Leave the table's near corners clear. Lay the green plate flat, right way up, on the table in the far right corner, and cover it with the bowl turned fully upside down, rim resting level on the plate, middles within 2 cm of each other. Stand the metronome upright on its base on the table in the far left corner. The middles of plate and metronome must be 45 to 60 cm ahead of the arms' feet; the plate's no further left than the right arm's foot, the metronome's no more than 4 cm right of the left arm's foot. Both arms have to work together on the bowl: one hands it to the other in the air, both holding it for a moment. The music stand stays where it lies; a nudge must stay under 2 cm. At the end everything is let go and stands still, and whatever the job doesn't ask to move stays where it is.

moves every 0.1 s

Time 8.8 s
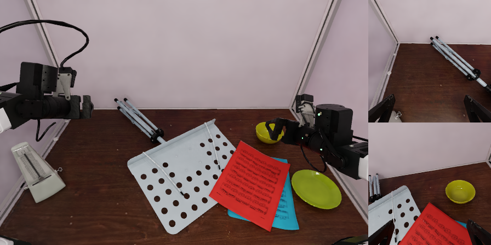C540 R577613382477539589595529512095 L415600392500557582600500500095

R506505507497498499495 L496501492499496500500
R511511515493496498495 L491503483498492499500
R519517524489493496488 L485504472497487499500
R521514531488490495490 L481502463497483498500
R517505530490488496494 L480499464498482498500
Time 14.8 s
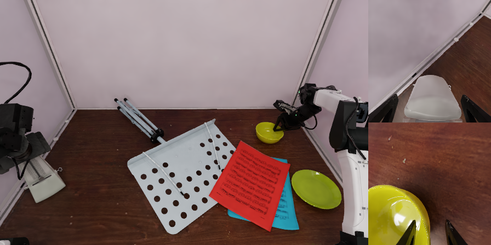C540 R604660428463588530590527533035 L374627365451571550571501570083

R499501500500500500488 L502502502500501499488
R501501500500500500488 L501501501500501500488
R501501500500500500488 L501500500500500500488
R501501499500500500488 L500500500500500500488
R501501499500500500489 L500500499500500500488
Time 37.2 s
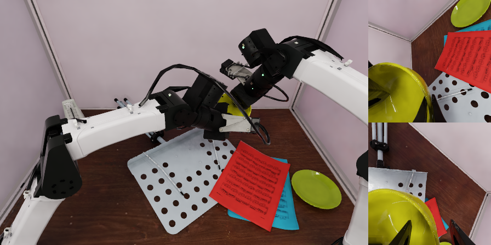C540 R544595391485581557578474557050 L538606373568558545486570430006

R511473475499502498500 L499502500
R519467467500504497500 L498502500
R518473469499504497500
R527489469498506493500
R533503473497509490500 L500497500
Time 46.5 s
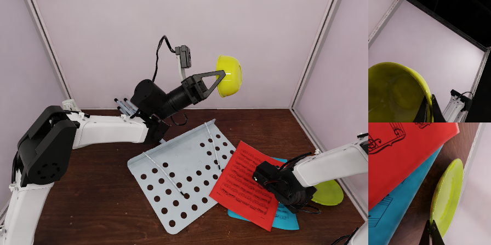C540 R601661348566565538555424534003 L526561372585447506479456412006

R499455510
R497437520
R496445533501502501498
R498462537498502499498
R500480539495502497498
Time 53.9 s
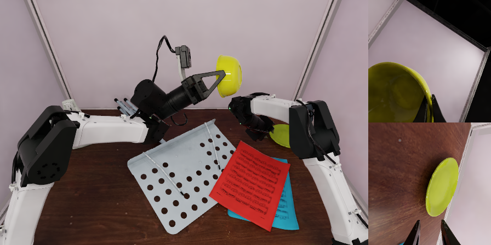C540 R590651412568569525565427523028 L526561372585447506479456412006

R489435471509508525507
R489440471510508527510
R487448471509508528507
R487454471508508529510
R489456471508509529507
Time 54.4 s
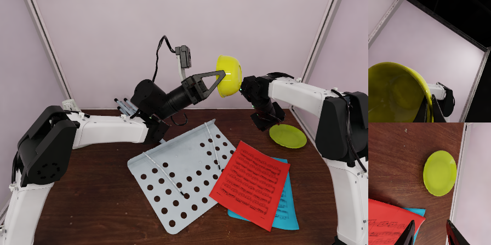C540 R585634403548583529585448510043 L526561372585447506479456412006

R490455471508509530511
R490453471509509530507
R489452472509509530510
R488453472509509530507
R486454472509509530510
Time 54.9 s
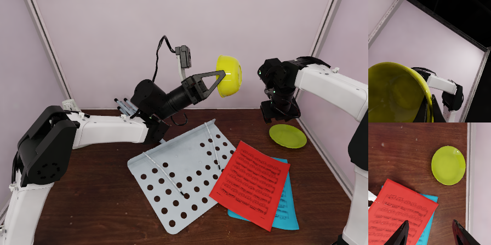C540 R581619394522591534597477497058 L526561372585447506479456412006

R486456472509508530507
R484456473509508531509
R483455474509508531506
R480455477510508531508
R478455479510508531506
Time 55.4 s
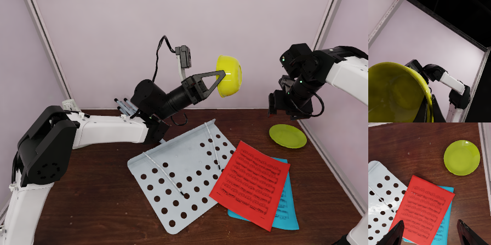C540 R577607385497591541599509486071 L526561372585447506479456412006

R475455481510508531508
R474454484511508531505
R473454485512508531506
R471454486512508532500
R468452487512507532517
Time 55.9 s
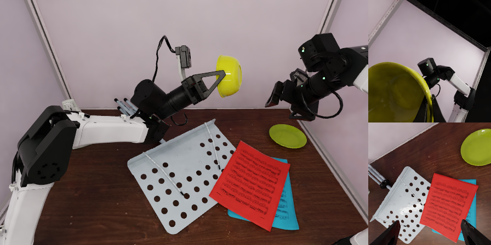C540 R570595378475583550588541477083 L526561372585447506479456412006

R466450489513507532515
R463450490513506532510
R461451490513506532500
R462449490513506532500
R463447491514507532500
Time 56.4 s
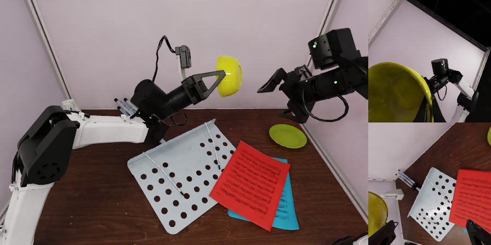C540 R558584374457566561569568474094 L526561372585447506479456412006

R464446491514507533500
R465444491514507533500
R468444492514508532500
R471443493515509531500
R478449495513508527500
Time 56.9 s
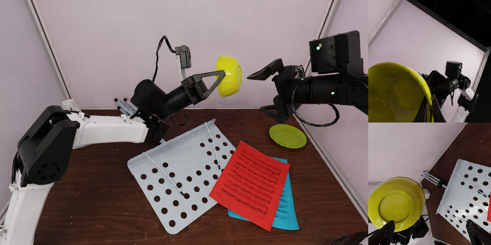C540 R545574370445545570543587477094 L526561372585447506479456412006

R485454496512507523500
R493460499510506517500
R498468499509504512500
R500473498508502508500
R501476497507501506500
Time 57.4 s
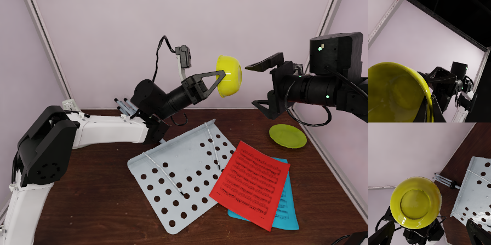C540 R542569371445535576530593479094 L526561372585447506479456412006

R501478496507500505500
R500478495507499505500
R500480495506499505500
R500485496505499503500
R499493499
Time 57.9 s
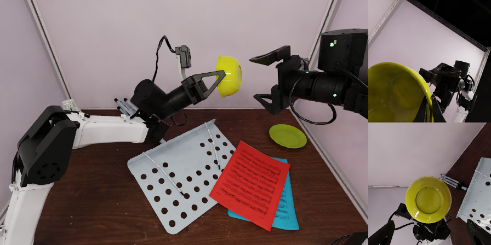C540 R543563369443528578526595485094 L526561372585447506479456412006

hold
R499503501
R499504501
R499504501
R499504501
R499504501
R499504501
R499504501
R499503501
R499503501
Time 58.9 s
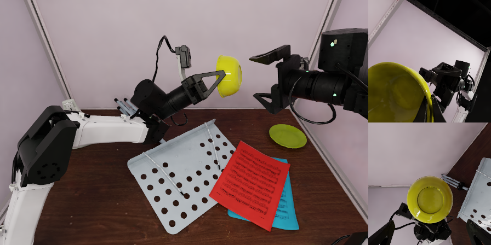C540 R542563370443527578526595485094 L526561373585447506479456412006

R499502500
hold
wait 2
R490503503
R482505506
R482505507
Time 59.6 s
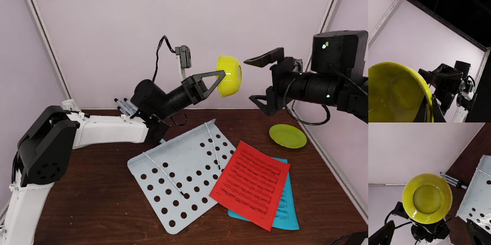C540 R539566370442530576528595484094 L526561373585447506479456412006

R485502511501502502500
R490495513502503504500
R490493513503503504500
R490494513502503504500
R493492512502503504500
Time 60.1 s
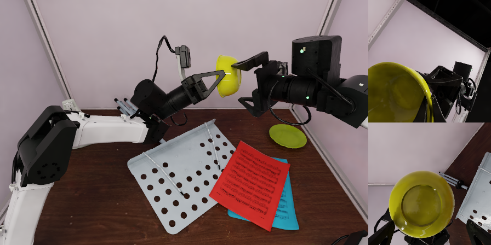C540 R534568374442530576529594484094 L526561373585447507480456413006

R495491510502503504500
R496492508501502503500 L500499498
R495494509500502503500 L501499497
R495495509500502502500 L501499496
R494496510 L501499496
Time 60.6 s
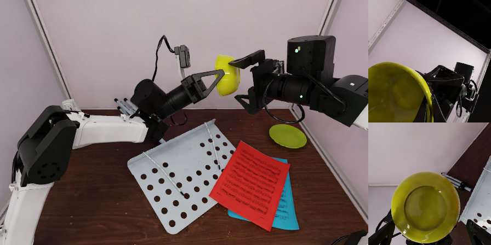C540 R532568376442528577527595486094 L525561374585447509481455413006

R496496508 L501499495
R498497506 L500498495
R499497504 L500498495
R500497503 L500497496
R500497503 L500497496
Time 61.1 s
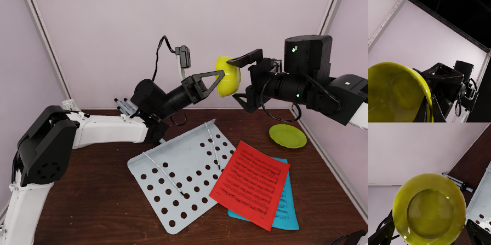C540 R531568377442527577527595487094 L526562374585448508481455413006

R500497503 L500497497
R501498502 L499497498
R501498501 L500498498
L500498498
L500498498
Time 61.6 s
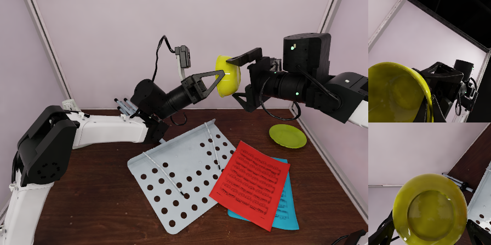C540 R531567377442528577527595486095 L525561374585448508481455413006

L500498498
L500498498
L500498498
L500498498
L500498498
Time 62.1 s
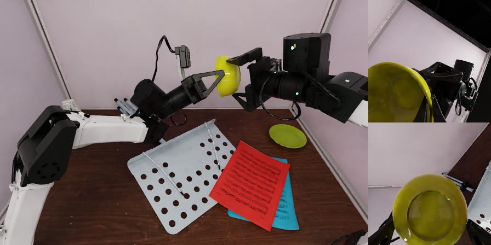C540 R531567378443528577526595485095 L525561374585448508481455413006

L500498498
L500499498
R501499501500500500495 L500498498
R501500501500500500495 L500499498
R501500501500500500495
R500500500500500500505
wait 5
L500499499501500500540
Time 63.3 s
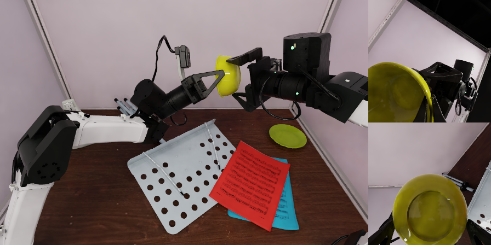C540 R531567378443528577526595485094 L525561373585447507480456412012

L500499499501500500540
L500501502499499501540
R500497499 L497504513497496502531
R499497498 L498505514497496502526
R499496498 L498505515496496502512
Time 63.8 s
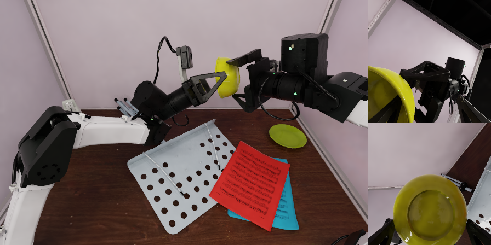C540 R531568378444529577526595483094 L526560369584446502476459412075

R499495498 L498505514496496502500
R500495499 L499504512496497502500
R500496499 L499503511497497502500
R499496498 L498502508498497501500
R499496498 L498500505
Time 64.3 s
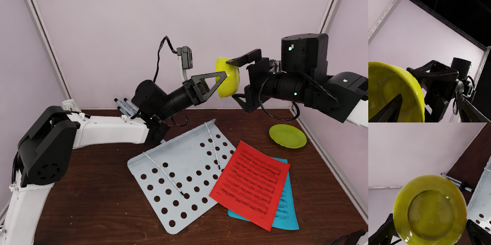C540 R531568378443529577526595483094 L526562372585448506479456413075

R499496498 L498498501
R500496499 L499498499
R500496499 L499498498
R501496499 L491499497
R501496499 L483499497
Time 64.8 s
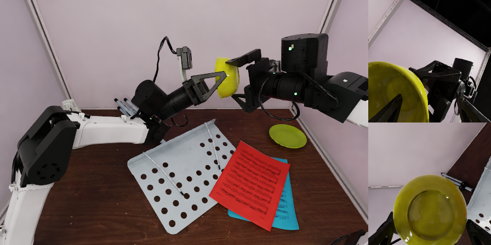C540 R531568378443529577526595483094 L526563372586449508480454413075

R501496499 L474499496
R501496499 L469494495503501498500
R500496499 L467491492504502497500
R501496500 L467491489503504497500
R501497500 L463493488503504498500
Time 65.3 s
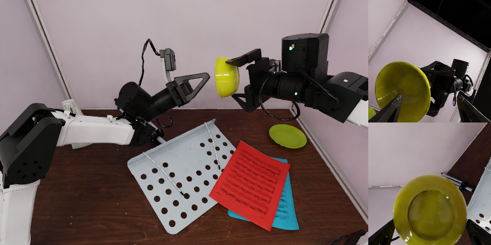C540 R531568378443529577526595484094 L515564374586449511484454412075

R501497500 L458493488502504499500
L463492488502503500500
R509505503500499497500 L464483489502499504500
R518511507499499494500 L467476489502496509500
R519513507499498493500 L475479490501495510500
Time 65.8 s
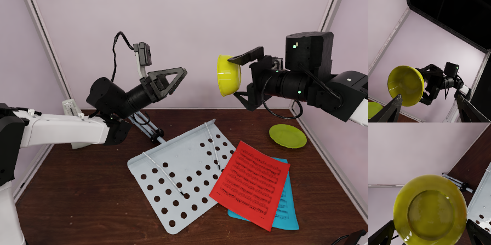C540 R532567378442528577527595486094 L501559373586451514488455412075

R527523509497498489500 L478481495501493512500
R530533509494496486500 L485492500499492515500
R535541511492495483500 L488503507496491518500
R527539507492496485500 L494510508495493515500
R525541505492495485500 L493506507496493514500
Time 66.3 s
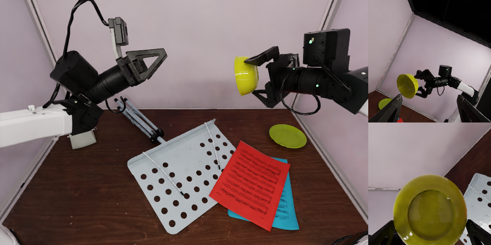C540 R546570384446534577539591486094 L490547370589461523505458410075

R525542505491494484500 L492502507497493514500
R533546509491494483500 L488495507497491514500
R529543509491496485500 L488488505499492510500
R527545509490495485500 L490487502500494508500
R525548509489494484500 L493492503500495507500
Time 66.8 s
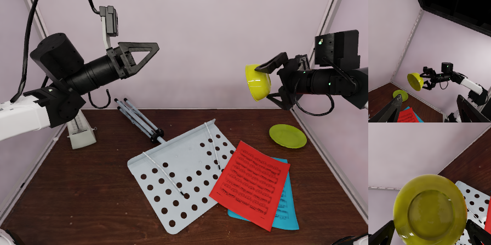C540 R557577387449544574552584486094 L485544371591473532519458411075

R533550512489494483500 L495496506499495507500
R528541510490496486500 L496497506499496506500
R527538508491495487500 L498495504500498503500
R527536507491494486500 L499494502
R534539510491494485500 L501494501
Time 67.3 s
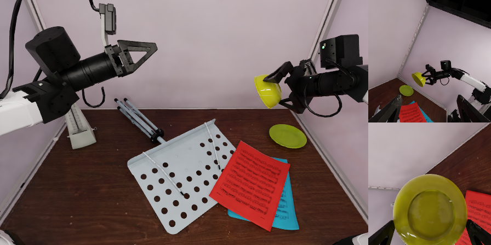C540 R569586391456555571566573484094 L483546372591480536525457413075

R529537509491495487500 L501493501
R528540507490495487500 L501492500
R527541506490494487500 L501492500
R533542509490494486500 L501496501
R528539506490496488505 L502500502
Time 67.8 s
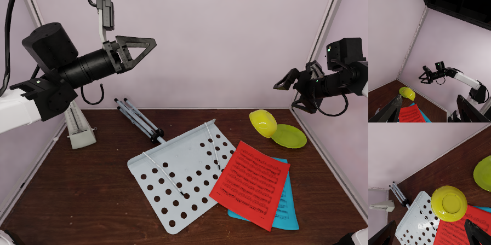C540 R582594397463564568578561485089 L483543372591478536525458413075

R527543505489495488500 L502503502
R527545505489495487505 L502503502
R500500500500500500505 L500500500
R500500500500500500500 L500500500
R494495496500500502505
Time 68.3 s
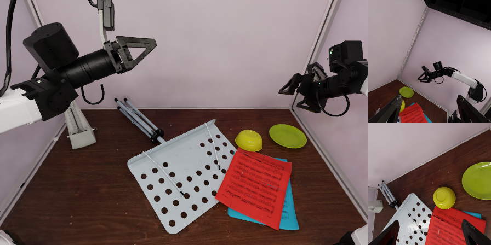C540 R587598399467566567583554487081 L483543372591479536525458413075

R498502497
R498507497496500501505
R498508497496500501505
R498508497496500501500
R498509497496500501505
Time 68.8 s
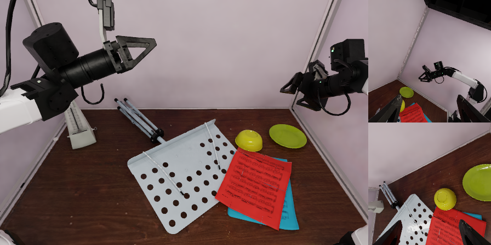C540 R587596399467566568583555488074 L483543372591478536525458413075

R498508497496500501500
R498508497496500501505
R498508497496500501505
R498508497496500501500
R498507498497500501505
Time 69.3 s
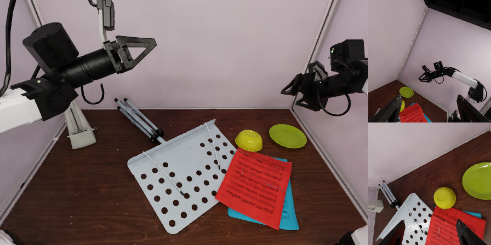C540 R587597399467567567583555487067 L483543372591478536525458413075

R499506499
R499505500499500501505
R500504500499500501505
R500504500
R500504501499500500505
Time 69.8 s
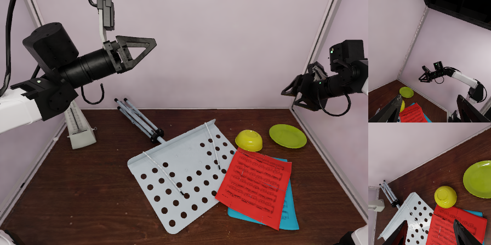C540 R586597398466567566582555486060 L483543372591478536525458413075

R501504501
R501503500499501500505
R501502500500500500505
hold
R501501499500500500505
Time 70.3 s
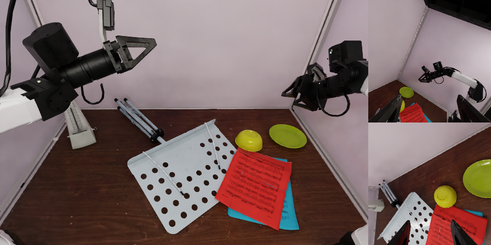C540 R586598399466567566582555486052 L483543372591478536525458413075

hold
R500500500500500500505
R501499500501500500505
hold
R500499500501500500505
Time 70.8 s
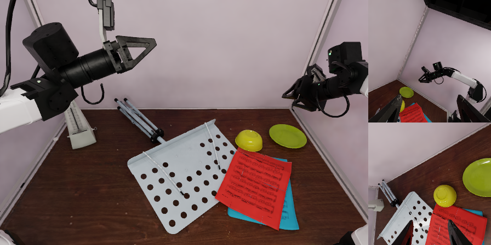C540 R586599398466568565582555485045 L483543372591478536525458413075

R500497501
R500496501501500500505
R501496501501501500505
R501497500
R500497500501500499505
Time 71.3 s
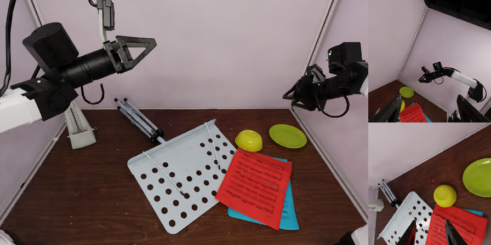C540 R586599398466568565582555485038 L483543372591478536525458413075

R500497500
R501497500501500499505
R501497500501501500505
R501497500
R501497500501500500505
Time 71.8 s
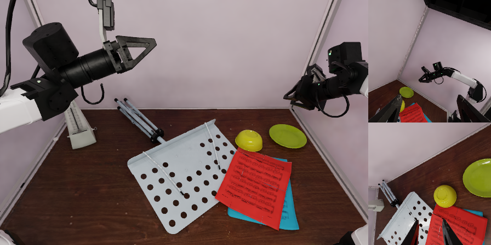C540 R586599399466568565582555485030 L483543372591478536525458413075

R501497500
R501498500501500499505
R500498500500500500505
R500498500
R500498500500500500505
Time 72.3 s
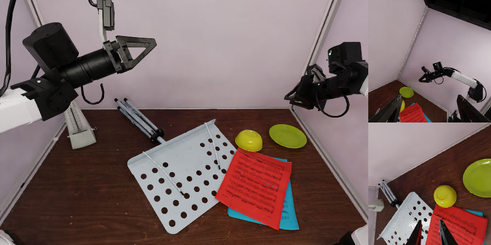C540 R586599399466567565582555486023 L483543372591478536525458413075

R500498500
R500498500500500500505
R500498500500500500505
R500498500
R500498500500500500505
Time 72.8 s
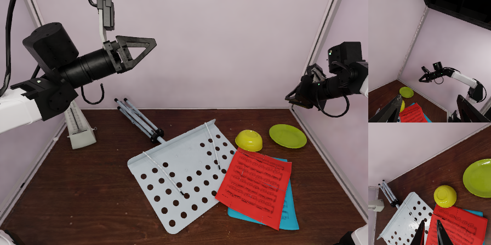C540 R586599399466567566582555486016 L483543372591478536525458413075

hold
R500500499500500500505
R500501499500500500505
hold
R500501499500500500505
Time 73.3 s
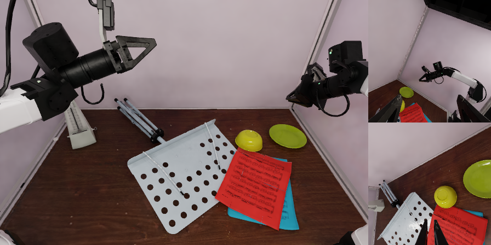C540 R586598399466567566582556486008 L483543372591478536525458413075

hold
R500501499500500500505
R500502499500500500505
R500502499
R500503500499500500505
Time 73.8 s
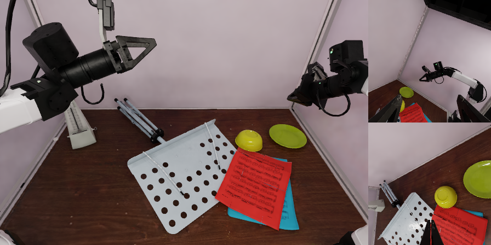C540 R586598399466567566582556486002 L483543372591478536525458413075

R500504500
R500504500499500500505
R500504500
R497514502497499497514
R494523504496497494510
R489536506493494490523
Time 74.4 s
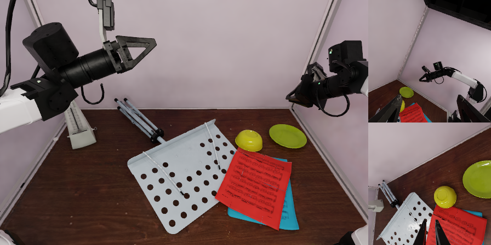C540 R586599399467568566583554487014 L483543372591478536525458413075

R485549509491491487514
R488544508492493489511
R490546508491493488517
R490545508492493487516
R491537507494493489510
